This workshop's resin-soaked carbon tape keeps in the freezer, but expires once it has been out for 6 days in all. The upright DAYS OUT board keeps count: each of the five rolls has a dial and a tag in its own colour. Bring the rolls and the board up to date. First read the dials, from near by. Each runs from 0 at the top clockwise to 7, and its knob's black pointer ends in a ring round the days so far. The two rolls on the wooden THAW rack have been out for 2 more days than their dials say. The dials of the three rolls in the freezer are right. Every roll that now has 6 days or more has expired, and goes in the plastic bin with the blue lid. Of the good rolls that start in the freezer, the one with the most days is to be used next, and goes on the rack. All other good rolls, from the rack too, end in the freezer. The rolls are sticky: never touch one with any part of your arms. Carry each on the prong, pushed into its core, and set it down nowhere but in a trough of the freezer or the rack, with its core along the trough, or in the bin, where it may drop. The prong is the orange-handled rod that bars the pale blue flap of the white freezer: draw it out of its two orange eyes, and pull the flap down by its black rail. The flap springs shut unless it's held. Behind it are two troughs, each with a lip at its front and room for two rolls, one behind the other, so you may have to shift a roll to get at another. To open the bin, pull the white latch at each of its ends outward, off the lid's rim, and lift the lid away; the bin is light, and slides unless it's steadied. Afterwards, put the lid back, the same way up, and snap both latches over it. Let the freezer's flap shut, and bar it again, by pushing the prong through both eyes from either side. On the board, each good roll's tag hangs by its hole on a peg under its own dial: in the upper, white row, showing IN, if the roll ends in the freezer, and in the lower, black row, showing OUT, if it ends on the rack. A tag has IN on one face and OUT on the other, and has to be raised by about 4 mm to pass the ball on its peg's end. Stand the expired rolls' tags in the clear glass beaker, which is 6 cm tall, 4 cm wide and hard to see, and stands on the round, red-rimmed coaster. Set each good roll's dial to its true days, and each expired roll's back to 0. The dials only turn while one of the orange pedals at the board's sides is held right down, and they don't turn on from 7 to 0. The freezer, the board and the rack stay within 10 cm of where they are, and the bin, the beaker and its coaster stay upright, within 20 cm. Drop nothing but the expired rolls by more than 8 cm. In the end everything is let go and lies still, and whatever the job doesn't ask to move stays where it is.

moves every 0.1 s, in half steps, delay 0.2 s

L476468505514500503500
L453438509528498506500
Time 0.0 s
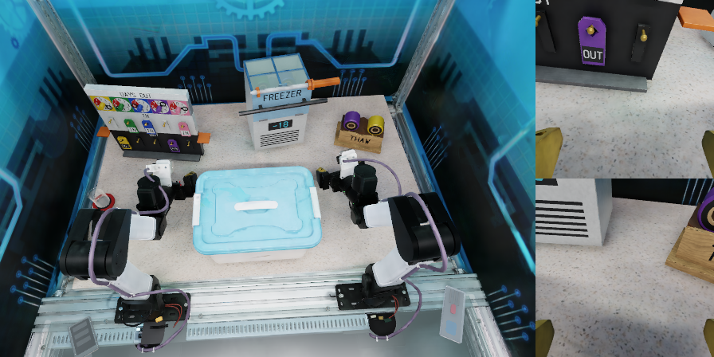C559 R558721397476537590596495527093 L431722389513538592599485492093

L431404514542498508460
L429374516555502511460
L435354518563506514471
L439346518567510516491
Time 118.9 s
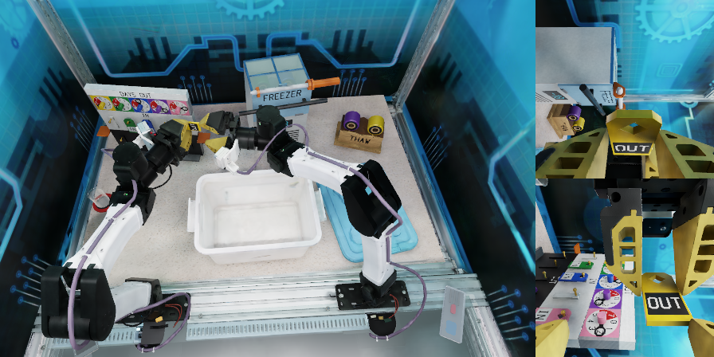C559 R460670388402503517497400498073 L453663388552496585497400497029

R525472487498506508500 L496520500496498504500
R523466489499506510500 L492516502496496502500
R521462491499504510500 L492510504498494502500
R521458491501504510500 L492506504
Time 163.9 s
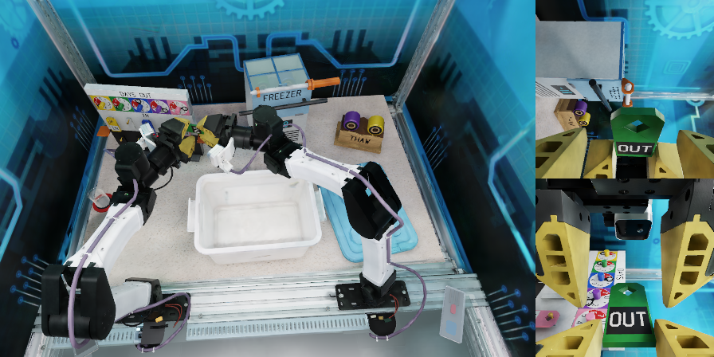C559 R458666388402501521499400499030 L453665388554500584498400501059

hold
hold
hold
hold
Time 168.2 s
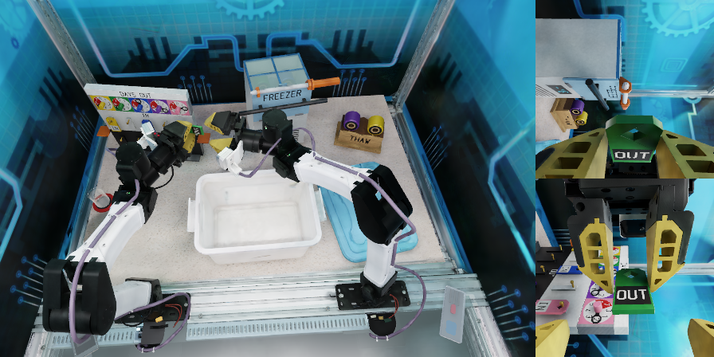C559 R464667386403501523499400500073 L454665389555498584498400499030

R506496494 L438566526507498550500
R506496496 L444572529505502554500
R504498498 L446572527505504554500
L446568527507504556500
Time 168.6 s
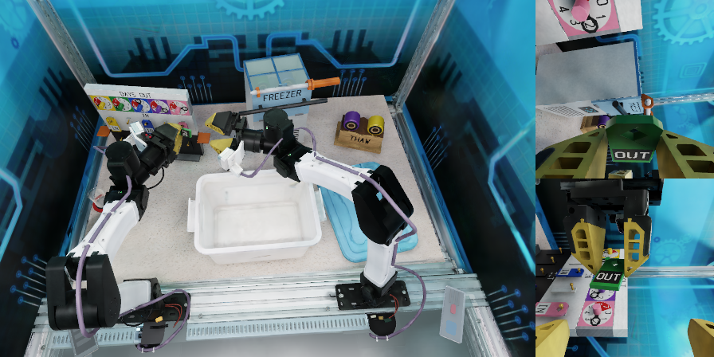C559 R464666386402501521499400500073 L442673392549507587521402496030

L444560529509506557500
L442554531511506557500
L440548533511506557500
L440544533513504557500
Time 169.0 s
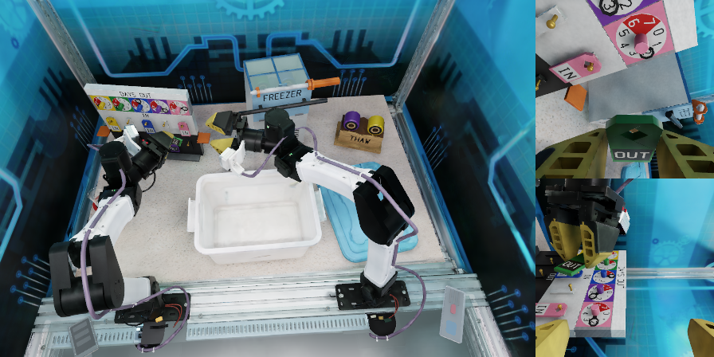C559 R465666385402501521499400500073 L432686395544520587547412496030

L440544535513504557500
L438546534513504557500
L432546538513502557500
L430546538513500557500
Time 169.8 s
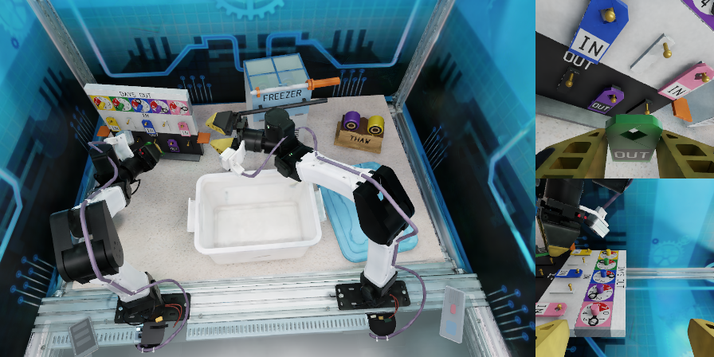C559 R465666385402501521499400499073 L414706401531536588584447492030

L417526549522496561500
L417524547523496559500
L419524547523496557500
L429516548521496551500
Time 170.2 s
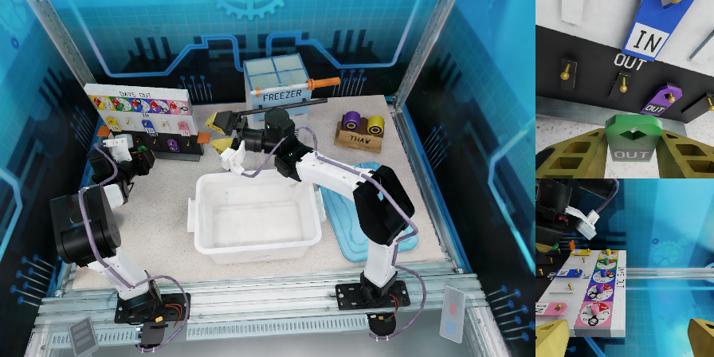C559 R465666385402501521499400499073 L404716405521540589595471491030

L435510546519496545500
L452496539518496533500
L461496542517496523500
L471498542515496517500
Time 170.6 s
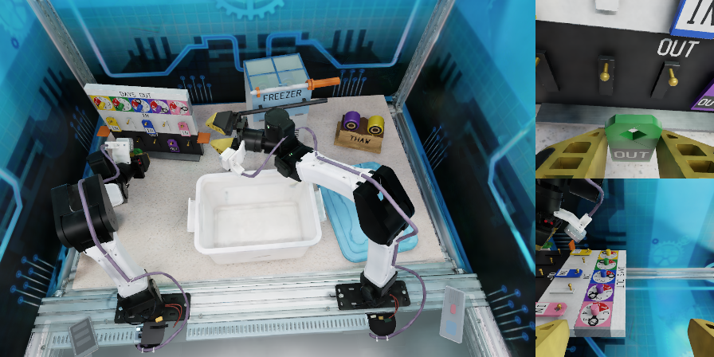C559 R465666385402501521499400499073 L397721408513540591599491490030

L475500543511496511500
L480500541510498509500
L484498539510498507500
L486498539510498505500
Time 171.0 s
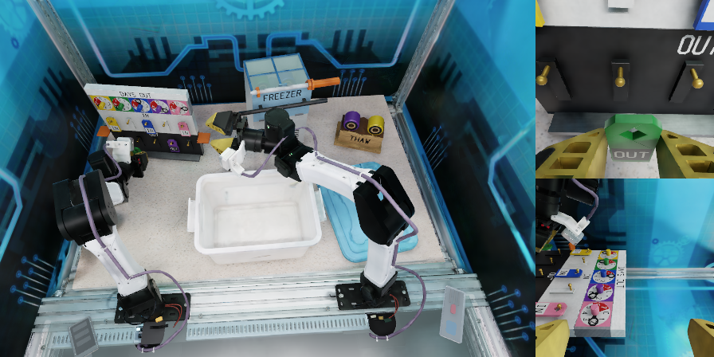C559 R465666385402501521499400499073 L394723411510539591599496490030

L490500533508498502500
L492498536508498502500
L494496538508498502500
L494494536508498502500
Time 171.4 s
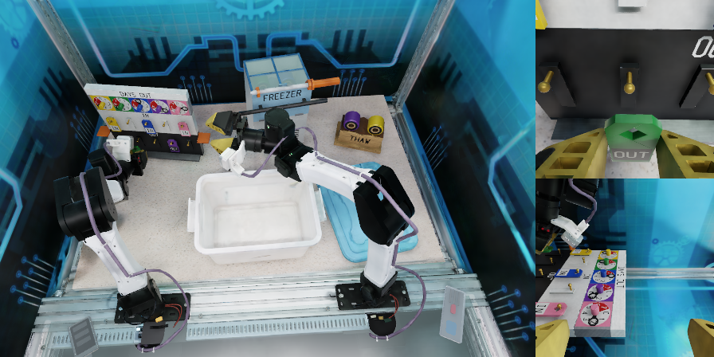C559 R465666385402501521499400499073 L393724414510539592600497491030

L494496530508498502500
L495496524508498500500
L495496522508498500500
L495496522508498500500
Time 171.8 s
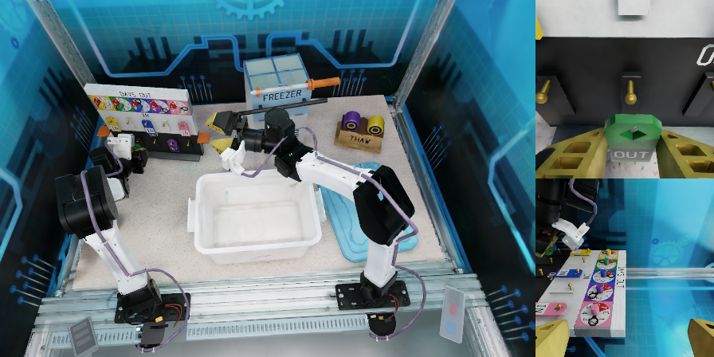C559 R465666385402501521499400499073 L393724415509538592600498491030

L495496522508498500500
L495496518
L497492512
L498492506
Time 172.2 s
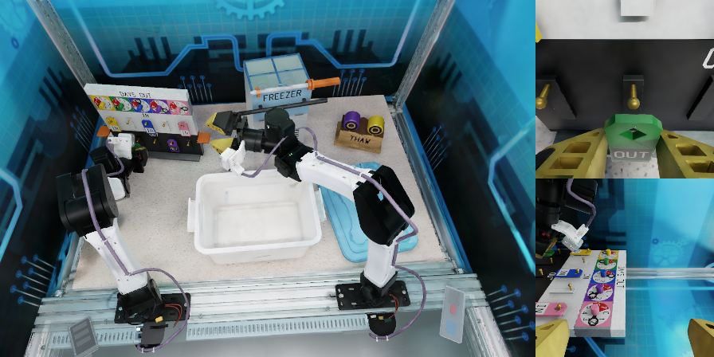C559 R465666385402501521499400499073 L393725417509537593600499491030

L498496504
hold
hold
L500504498
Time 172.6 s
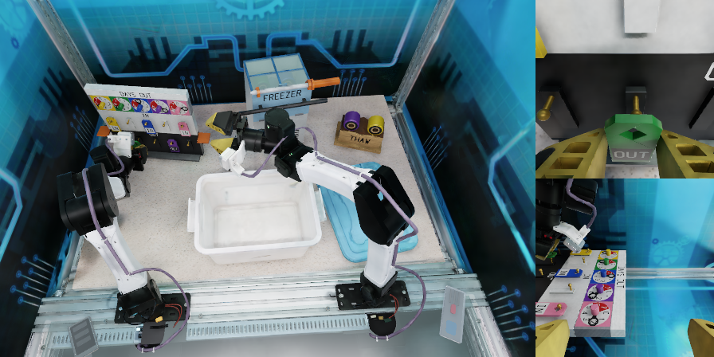C559 R465666385402501521499400499073 L392723418509534594600499491030

L502504498
L500504498
L500504498
L500504498
L500504498
L500504498
L504504500
L506504500498500498500
L506504500
L504504500
hold
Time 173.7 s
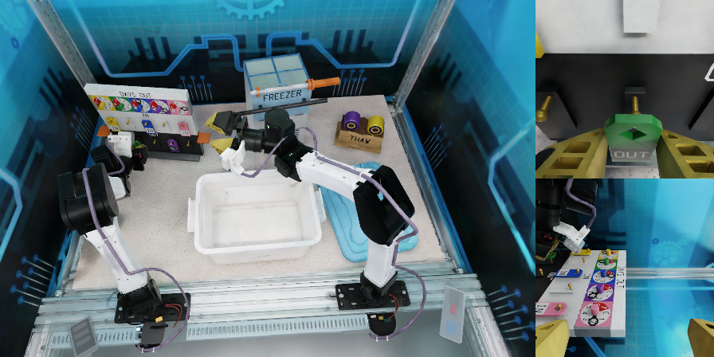C559 R465666385402501521499400499073 L393723419509535593600499491030

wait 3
L502502502
L502500504
L502500508
L499498510
L499500510
L500502508
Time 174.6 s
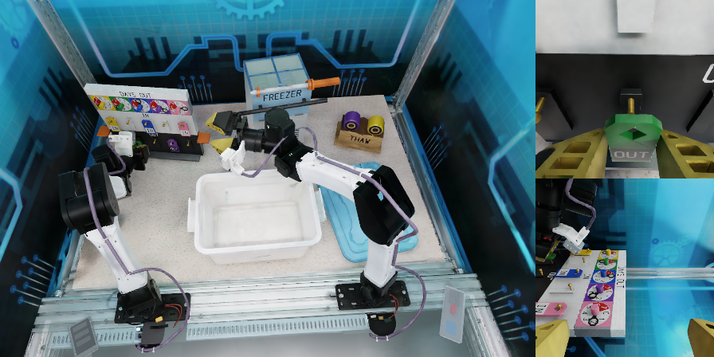C559 R465666385402501521499400499073 L393723420509534593600498491030

L500504504
hold
hold
hold
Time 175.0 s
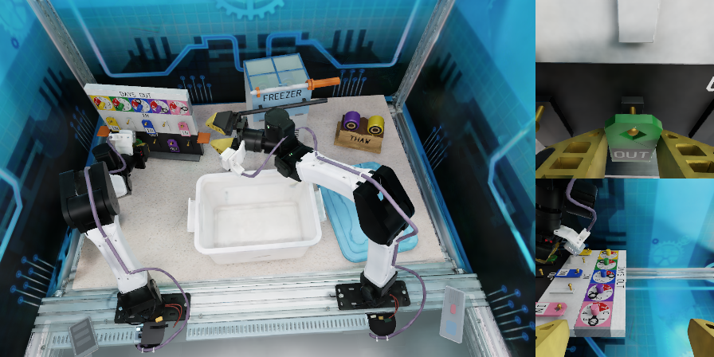C559 R465666385402501521499400499073 L393723421509534594600498491030

L500504506
L501504510
L501504514
L501504514498500498500
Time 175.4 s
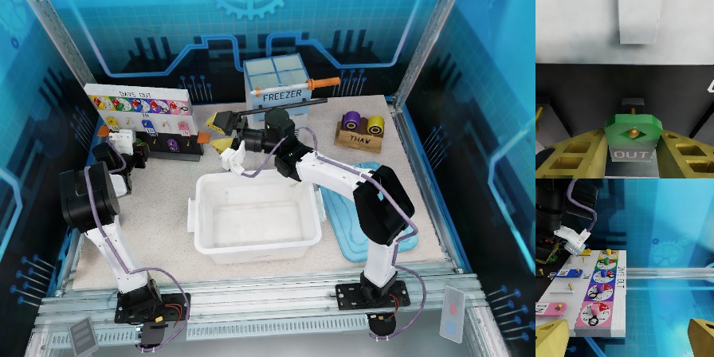C559 R465666385402501521499400499073 L393723421509534593600498491030

L500506508
L500506502
L500510498
L500512498
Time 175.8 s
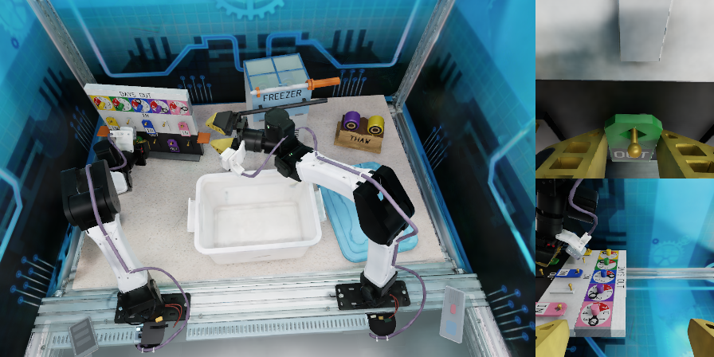C559 R465666385402501521499400499073 L393723423509534594600498491030

L500512498
L500508498
L500504500500500500515
L500502500500500500515
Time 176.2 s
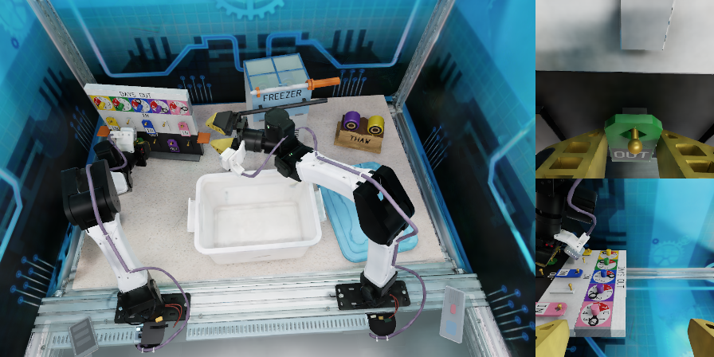C559 R465666385402501521499400499073 L393725423509535593600497491030

L500502500500500500510
hold
hold
hold
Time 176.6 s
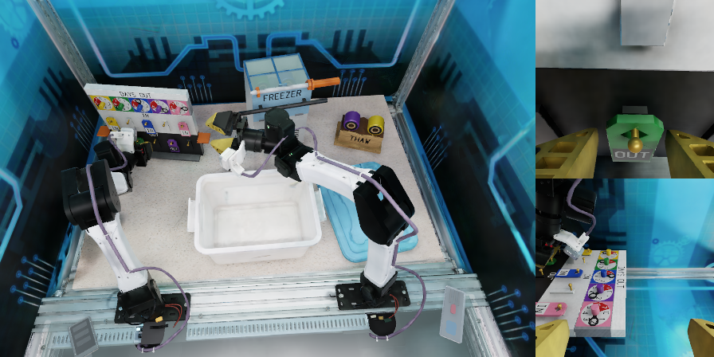C559 R465666385402501521499400499073 L393725423509535593600497491043

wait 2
L499494484
L498488466
L503486456
L509480450
L523464445506498504500
L538458438508496504500
L556460439510496507500
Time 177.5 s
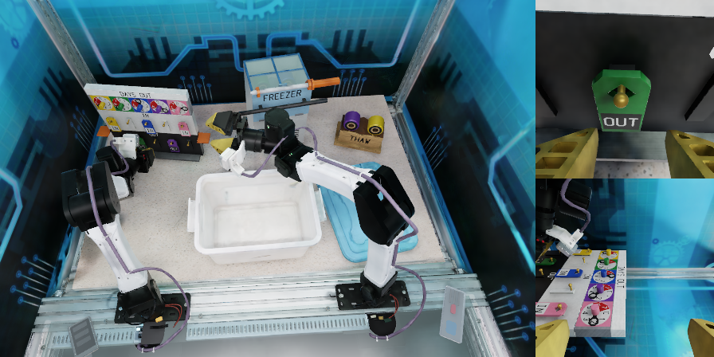C559 R465666385402501521499400499073 L396728417510540591599495491043

L569458450512496507500
L564460464512498507500
L563458486512496505500
L554456503514496505500
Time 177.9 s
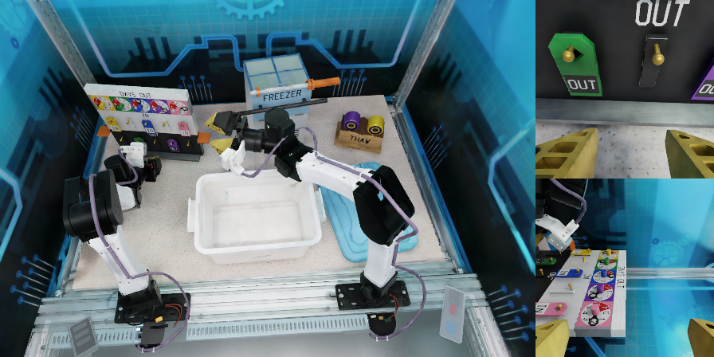C559 R465666385402501521499400499073 L407728408510541591599496491043

L552458509514496503500
L541462510512496503500
L527464514512494501500
L517464515512494501500
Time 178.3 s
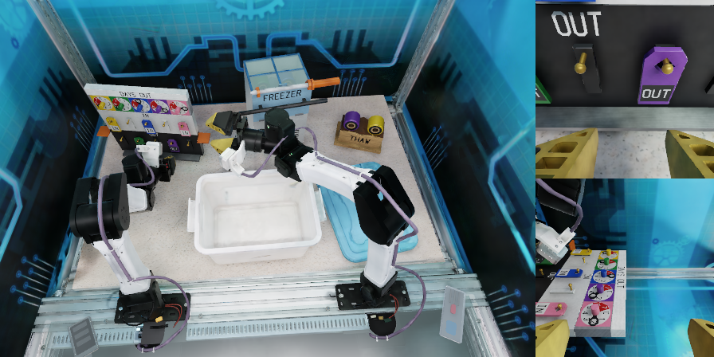C559 R465666385402501521499400499073 L417726409511540591599497489043

L513464517512496501500
L505464516512496503500
L501466520512496503500
L501474520510496501500
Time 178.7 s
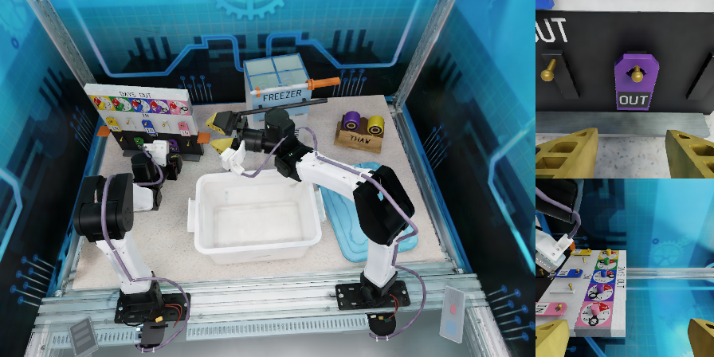C559 R465666385402501521499400499073 L421725411510539591599497490043

L501478522510498501500
L503486522508498500500
L503488522508498500500
L501484518508498500500
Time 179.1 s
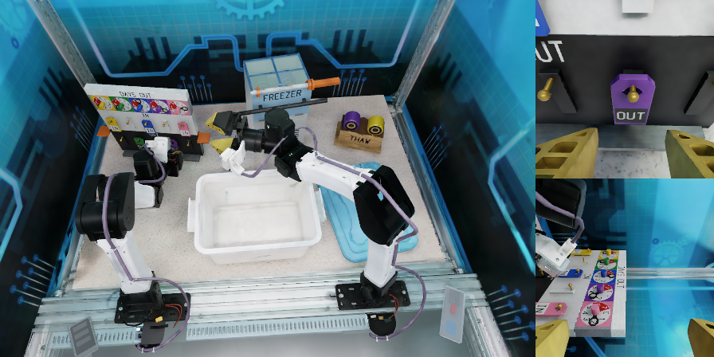C559 R465666385402501521499400499073 L422725413509538592600498491043

L499480512508500500500
L498480508508500500500
L498480508508500500500
L496480506508498500500
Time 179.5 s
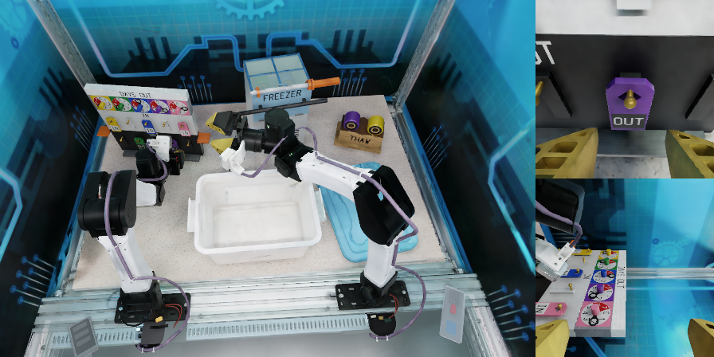C559 R465666385402501521499400499073 L422725415509538592600498491043

L498480506508500500500
L498482506508500500500
L498486504506500500500
L498490504
L498492502
L500496502
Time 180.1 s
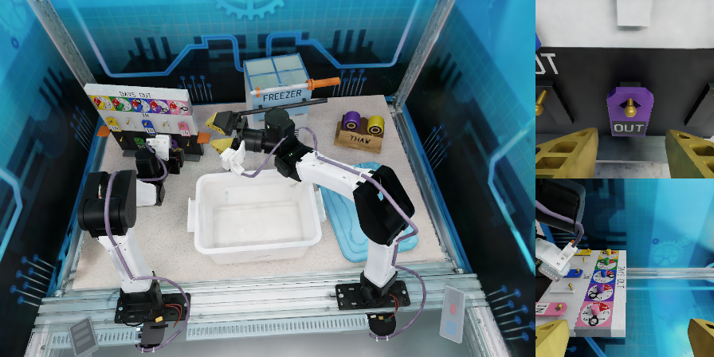C559 R465666385402501521499400499073 L422723415509536593600498491043

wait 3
L500502506
L499504512
L499506516
L501516516
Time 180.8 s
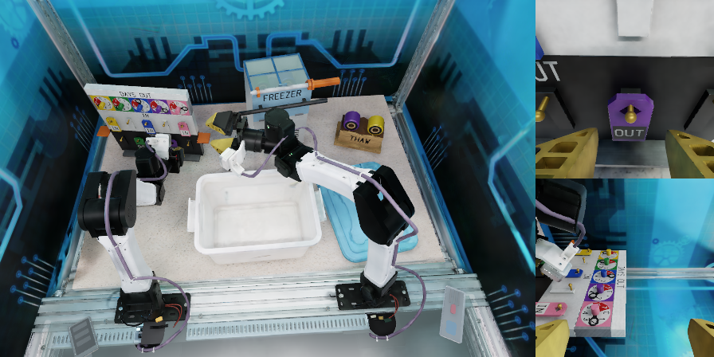C559 R465666385402501521499400499073 L422722417509534594600498491043

L501520514
L501522514
L499518510
L500518504
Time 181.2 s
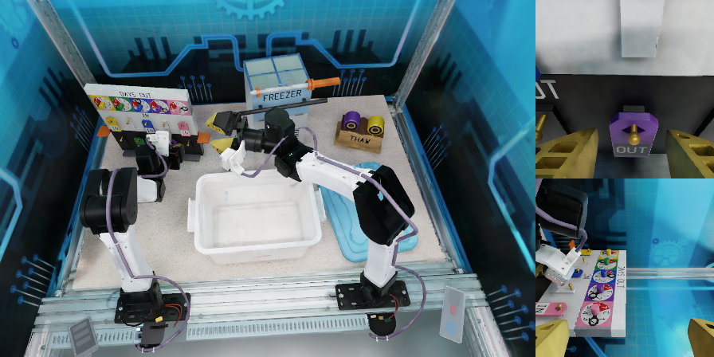C559 R465666385402501521499400499073 L422722420509533594600498491043

L500516500
L500518498
L500518498
L500518498
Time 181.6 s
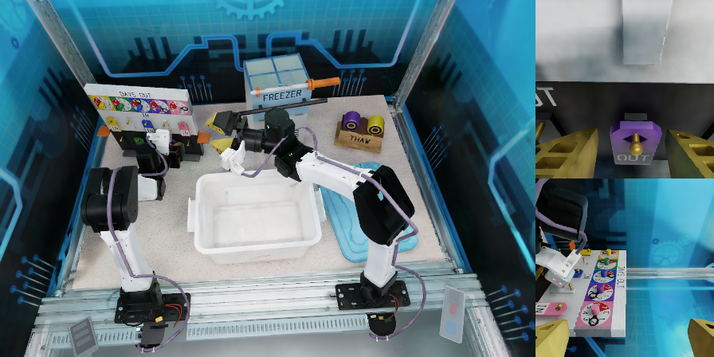C559 R465666385402501521499400499073 L422722421509533594600499491043

L500514498
L500510498498498500480
L500506498498498500480
L500506498498498500489
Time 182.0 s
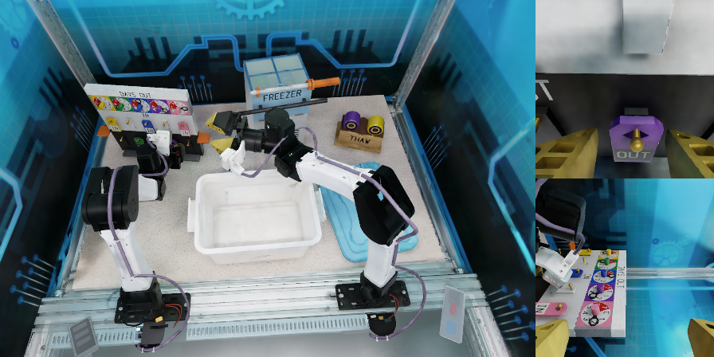C559 R465666385402501521499400499073 L422724421509534594600498491035

L500504498498498500494
L500504498498498502494
L500504498498498502494
L500504498498500500504
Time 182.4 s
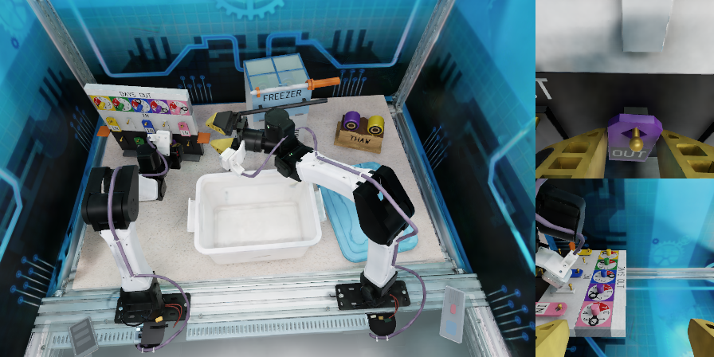C559 R465666385402501521499400499073 L422724421509534594600498491030

L500504498
L500504498
L500504498
L500504498
L500504498
L500504498
hold
L500504498
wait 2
L502504498
L502504498
L502500498498500498500
L502498498498500494500
L502496498498498492500
L504492498499498490500
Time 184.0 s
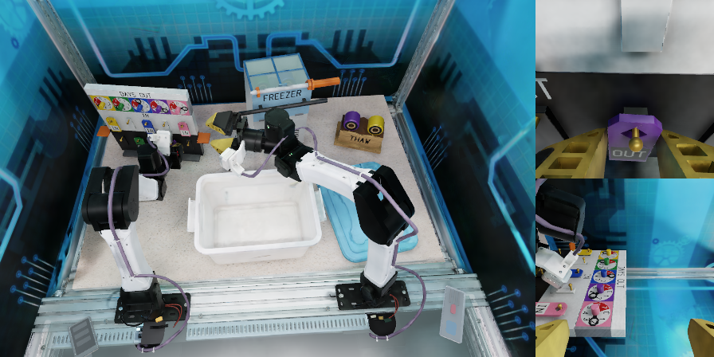C559 R465666385402501521499400499073 L422724421508534594600498492030

L504492498498498492500
L502492498500500494500
L500492498
L500492498
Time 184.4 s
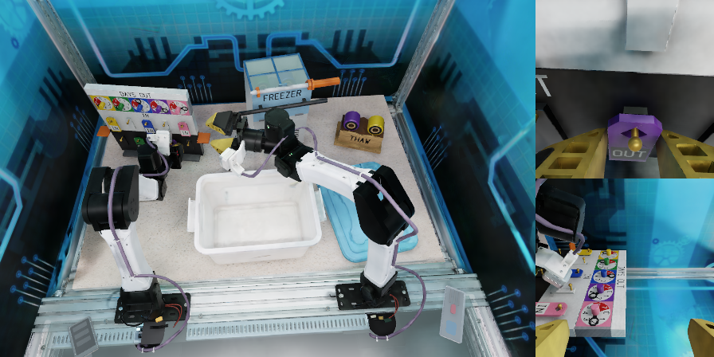C559 R465666385402501521499400499073 L422724421509534594600495493030

L502492494
L504492492
L503492488
L503492486
L501492480
L502494474
L502494474
L502492474
L502494472
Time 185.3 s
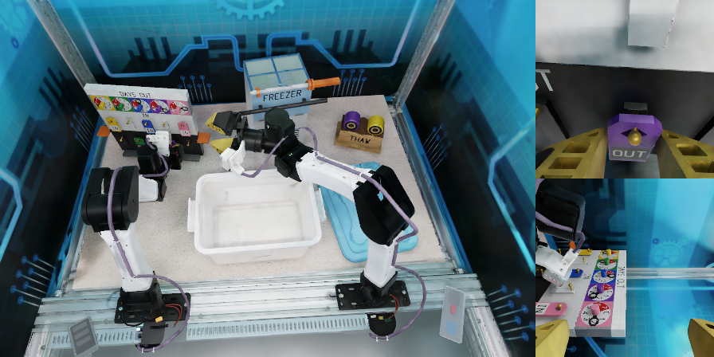C559 R465666385402501521499400499073 L422724419509535593600494493030

L502494470
L502496474
L503498480
L503498484
